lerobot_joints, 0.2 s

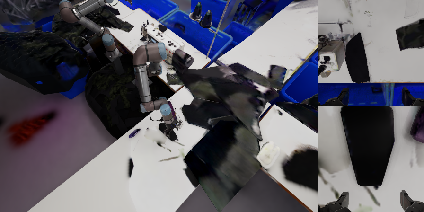R joints -30 -66 112 -158 -79 -24, -161 -915 84, -2 -42 -91, 100 -6 1, 87. L joints 72 -126 112 -103 -81 -14, 378 332 431, 49 0 -87, 2 100 0, 88. Camera -502 -1123 1360, 30 34 -89, 74 -67 -1
{"right_j1.pos": -30.2, "right_j2.pos": -66.3, "right_j3.pos": 112.4, "right_j4.pos": -157.9, "right_j5.pos": -79.0, "right_j6.pos": -24.0, "right_grip.pos": 100, "left_j1.pos": 71.9, "left_j2.pos": -126.0, "left_j3.pos": 112.1, "left_j4.pos": -103.4, "left_j5.pos": -81.4, "left_j6.pos": -14.5, "left_grip.pos": 100}

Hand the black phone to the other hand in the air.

{"right_j1.pos": -30.2, "right_j2.pos": -65.3, "right_j3.pos": 111.9, "right_j4.pos": -158.6, "right_j5.pos": -79.3, "right_j6.pos": -23.3, "right_grip.pos": 100, "left_j1.pos": 71.9, "left_j2.pos": -126.0, "left_j3.pos": 112.1, "left_j4.pos": -103.4, "left_j5.pos": -81.4, "left_j6.pos": -14.5, "left_grip.pos": 100}
